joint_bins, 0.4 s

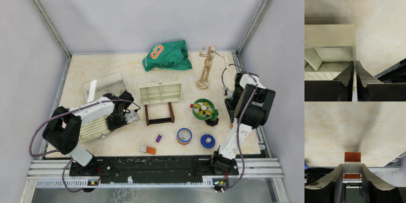R joints -21 113 78 -70 7 -23, 233 -432 43, -30 -2 -95, 6 -100 1, 28. L joints -34 92 55 -58 -3 33, 189 212 42, -5 10 -99, -92 -39 1, 4. Camera -165 -23 952, 50 2 -87, 0 -100 -3

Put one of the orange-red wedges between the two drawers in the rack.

147 92 112 161 156 98 0 83 77 133 136 74 44 0
